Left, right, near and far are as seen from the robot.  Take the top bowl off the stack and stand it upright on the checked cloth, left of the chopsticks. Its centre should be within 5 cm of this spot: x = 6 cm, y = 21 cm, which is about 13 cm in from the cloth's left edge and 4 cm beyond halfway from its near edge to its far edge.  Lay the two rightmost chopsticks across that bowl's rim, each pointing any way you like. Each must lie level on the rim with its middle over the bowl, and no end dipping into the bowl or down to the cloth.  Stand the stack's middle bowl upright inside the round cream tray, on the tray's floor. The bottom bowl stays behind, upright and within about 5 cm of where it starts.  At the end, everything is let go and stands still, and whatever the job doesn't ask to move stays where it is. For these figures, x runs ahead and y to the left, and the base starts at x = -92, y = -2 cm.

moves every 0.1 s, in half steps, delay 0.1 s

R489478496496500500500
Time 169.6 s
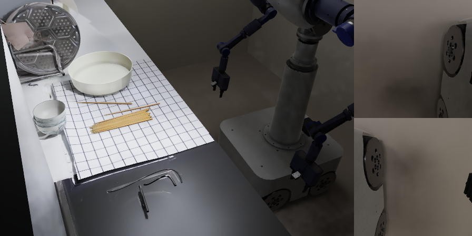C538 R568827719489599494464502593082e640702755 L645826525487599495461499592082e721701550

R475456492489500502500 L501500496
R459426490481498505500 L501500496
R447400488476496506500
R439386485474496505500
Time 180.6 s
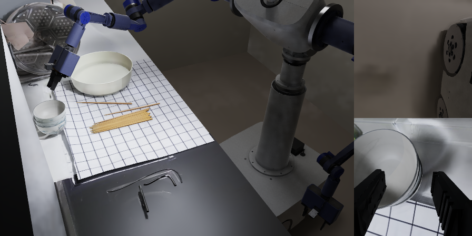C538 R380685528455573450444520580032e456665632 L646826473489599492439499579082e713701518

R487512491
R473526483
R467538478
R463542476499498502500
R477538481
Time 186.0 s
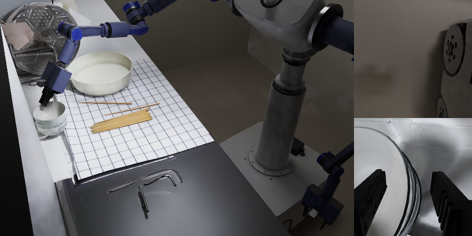C538 R372698519455573449443520579018e459664623 L646826473489599492439499579082e713701518

R500500500500500500482
hold
hold
hold
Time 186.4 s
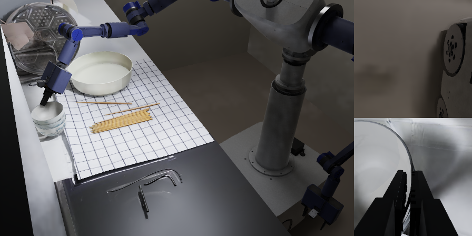C538 R372698519454573448442520579003e459664623 L646826473489599492439499579082e713701518

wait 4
R502476501
R502452501
R510424497
R519402494
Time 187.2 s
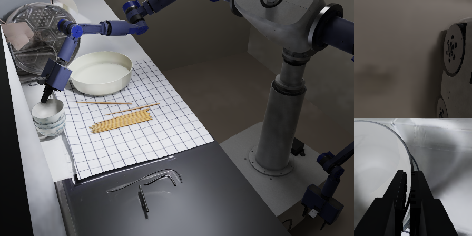C538 R374690519455574449443520579003e458663623 L646826473489599492439499579082e713701518

R562442483499496502498
R601490475
R613520471502494501498
R614528470502494501498e527556500
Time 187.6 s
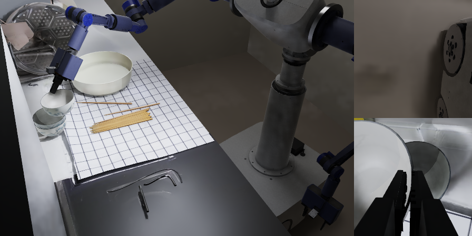C538 R389683515456573448441520578003e458664624 L646826473489599492439499579082e713701518

R616528471500494500498e530556493
R617528469
R617530469500494500498
R617530469500494500498
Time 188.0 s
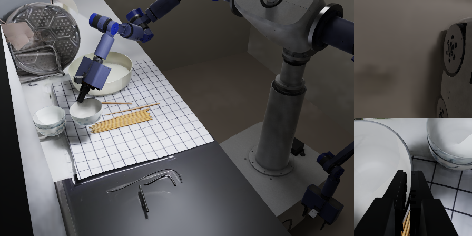C538 R417690508458573446438520576003e465676623 L646826473489599492439499579082e713701518

R613530471500496500498
R610532472500494500498
R587540477e540542482
R562548483e540542490
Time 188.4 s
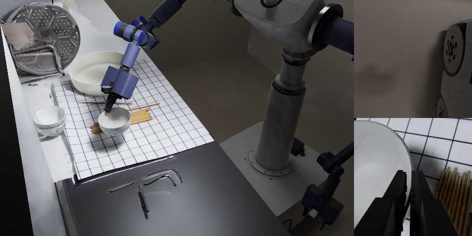C538 R437696503459573445436520574003e470682621 L646826473489599492439499579082e713701518

R534550490
R512546497
R503524500
R500508500
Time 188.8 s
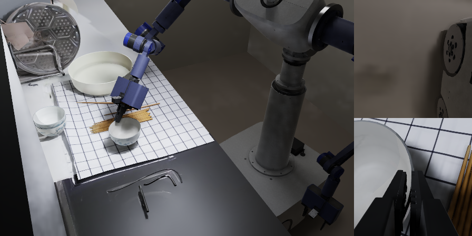C538 R444706501460573445436520574003e476688621 L646826473489599492439499579082e713701518

hold
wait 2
R499506502500498500498
R499514502
R500508500502498501530
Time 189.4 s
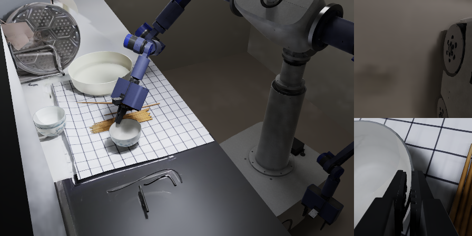C538 R444706501460572444435521573003e476689621 L646826473489599492439499579082e713701518

R500502500502498501530
R500502500500500500520
hold
hold
